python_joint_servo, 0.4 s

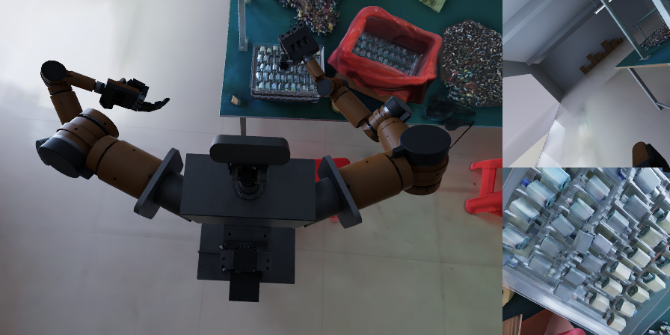R joints 149 -75 -134 -38 87 -10 -53, 669 -143 147, 14 4 -99, -99 10 -13, 24, tips -95 -79 144, -95 -113 147, -62 -116 141, -37 -90 42, -19 -109 35. L joints -70 -54 -154 94 -108 -124 -16, 440 519 206, 93 4 -35, 4 -100 0, 151, tips -94 46 167, -183 208 115, -160 232 111, -37 90 43, -18 109 35. Camera -223 -6 1337, 26 0 -97, 5 -100 1
right.servo_j([2.604, -1.308, -2.332, -0.664, 1.513, -0.175, -0.918])
right.gripper.move(0.024)
right.move_thumb(-0.095, -0.079, 0.144)
right.move_index(-0.095, -0.113, 0.147)
right.move_middle(-0.062, -0.116, 0.141)
right.move_ring(-0.037, -0.090, 0.042)
right.move_little(-0.019, -0.109, 0.035)
left.servo_j([-1.222, -0.936, -2.695, 1.636, -1.889, -2.169, -0.286])
left.gripper.move(0.151)
left.move_thumb(-0.094, 0.046, 0.167)
left.move_index(-0.183, 0.208, 0.115)
left.move_middle(-0.160, 0.232, 0.111)
left.move_ring(-0.037, 0.090, 0.043)
left.move_little(-0.018, 0.109, 0.035)

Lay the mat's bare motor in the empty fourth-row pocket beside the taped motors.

right.servo_j([2.837, -1.291, -2.783, -0.549, 1.391, -0.152, -0.454])
right.gripper.move(0.022)
right.move_ring(-0.038, -0.090, 0.042)
left.move_index(-0.183, 0.207, 0.115)
left.move_middle(-0.159, 0.231, 0.111)
left.move_little(-0.019, 0.109, 0.035)
